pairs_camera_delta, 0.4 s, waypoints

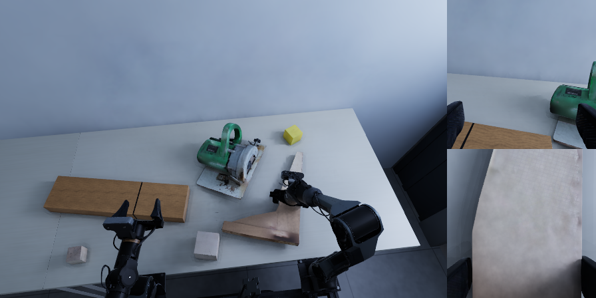R 265 205 1073, 11 33 94, 98 14 -16, 89. L -258 174 844, 4 -77 64, 99 -7 -14, 100. Camera 1053, -2 -55 -83

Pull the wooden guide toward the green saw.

R: position x=-56 y=-3 z=-6 rotation rx=+2.9 ry=+3.1 rz=+6.8 grip=-40
